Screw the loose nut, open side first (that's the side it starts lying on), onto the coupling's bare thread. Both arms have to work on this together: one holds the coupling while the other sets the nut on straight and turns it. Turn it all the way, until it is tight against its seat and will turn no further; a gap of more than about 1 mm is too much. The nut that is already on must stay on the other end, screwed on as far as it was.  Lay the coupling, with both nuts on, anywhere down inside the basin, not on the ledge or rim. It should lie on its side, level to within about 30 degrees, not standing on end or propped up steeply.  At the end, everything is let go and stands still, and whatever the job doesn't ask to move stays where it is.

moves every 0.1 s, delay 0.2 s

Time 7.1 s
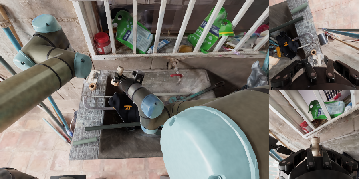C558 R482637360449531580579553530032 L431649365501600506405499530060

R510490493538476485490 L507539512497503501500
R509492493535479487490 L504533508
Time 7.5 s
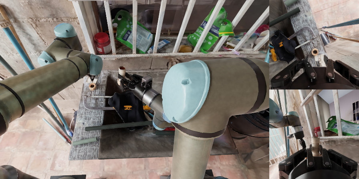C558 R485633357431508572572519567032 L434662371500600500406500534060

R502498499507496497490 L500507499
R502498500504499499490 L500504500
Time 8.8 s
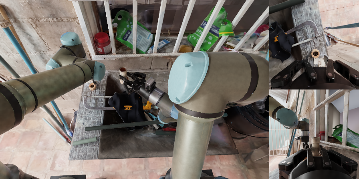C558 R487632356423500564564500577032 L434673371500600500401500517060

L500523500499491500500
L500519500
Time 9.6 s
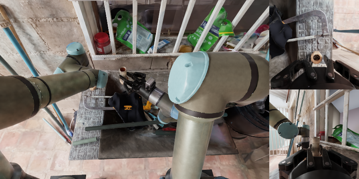C558 R487632356423500564564500577032 L434686372500600500400500500060

hold
hold
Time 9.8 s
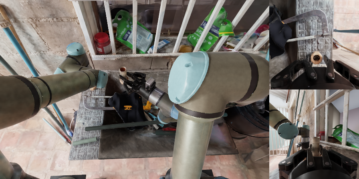C558 R487632356423500564564500577032 L434686372500600500400500499060

L500500500500500500460
L500500500500500500460
L500500500500500500460
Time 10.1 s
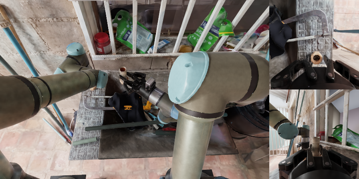C558 R487632356423500564564500577032 L434686371500600499400500499059

L500500500500500500460
L500500500500500500460
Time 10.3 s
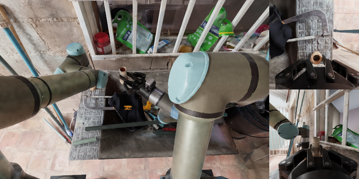C558 R487632356423500564564500577032 L434686371500600499400500499045

L500499500500500500460
L500496500
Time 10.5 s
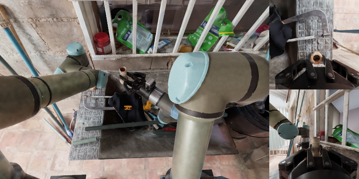C558 R487632356423500564564500577032 L434686371500600499400500499045

L500493500
L500484501
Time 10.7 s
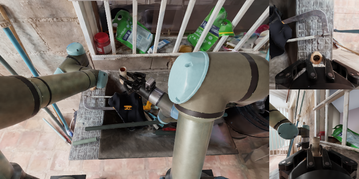C558 R487632356423500564564500577032 L434686371500600499400500499045

L500477501
L500464502
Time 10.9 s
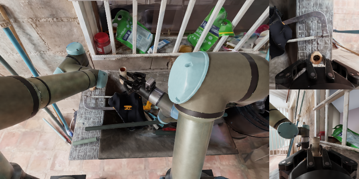C558 R487632356423500564564500577032 L434685371500600499400500499045

L500455501
L501442502
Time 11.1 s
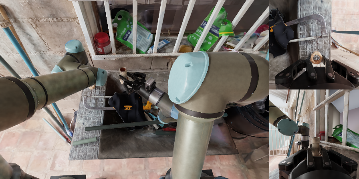C558 R487632356423500564564500577032 L434681371500600499400500499045

L501436501
L508433500501503500490
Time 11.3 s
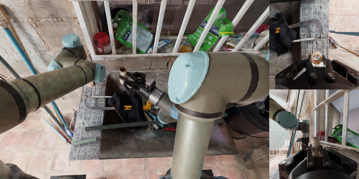C558 R487632356423500564564500577032 L434670371500600499400500499045

L514435497501506500490
L528441493501511500490
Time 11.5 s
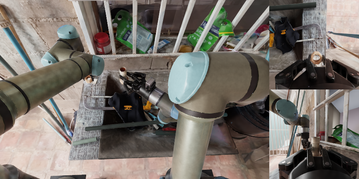C558 R487632356423500564564500577032 L434661371500600499400500500045

L537447490501514500490
L548453487501517500490
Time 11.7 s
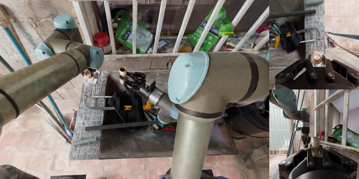C558 R487632356423500564564500577032 L438647370500600499400500505045

L550455487500518500490
L552456486500519500490
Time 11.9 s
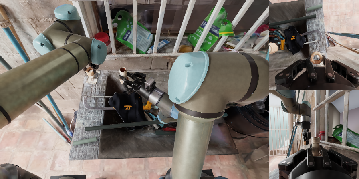C558 R487632356423500564564500577032 L447639367500600500401500516045

L552457486500519500490
L553457485501520499490
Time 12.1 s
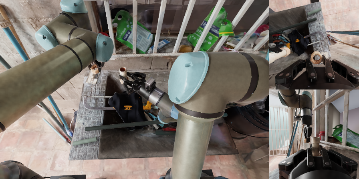C558 R487632356423500564564500577032 L456631365499600499404500527045

L553456485501519499490
L552457485501519499490
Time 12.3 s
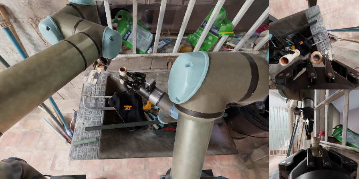C558 R487632356423500564564500577032 L465624362499600499408500538045

L551459486500518500490
L542471489500516500490
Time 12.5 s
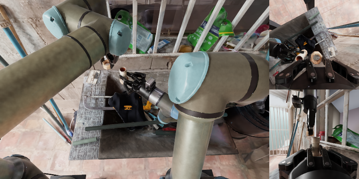C558 R487632356423500564564500577032 L472618360500600500412500547045

L535482491500513500490
L520502494500508500490
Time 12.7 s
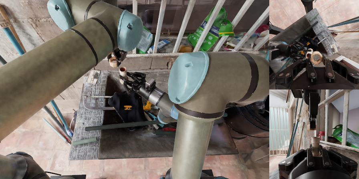C558 R487632356423500564564500577032 L481611357500600500417500556045

L512513497500504500490
L503522499
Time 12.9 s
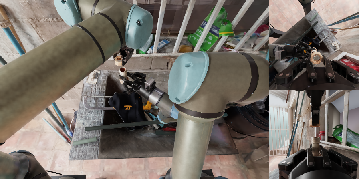C558 R487632356423500564564500577032 L488609355500600500423500563045

L502522500
L501516500
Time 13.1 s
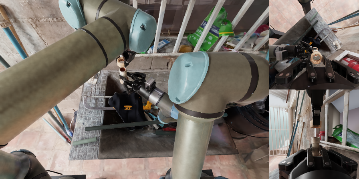C558 R487632356423500564564500577032 L488612355500600500423500564045

L501512500
L500505500
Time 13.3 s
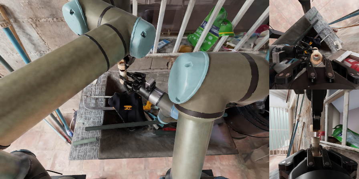C558 R487632356423500564564500577032 L488615355500600500423500564045

L500503500
hold
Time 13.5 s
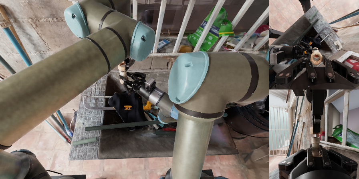C558 R487632356423500564564500577032 L489617355500600500423500564045

hold
L500500501
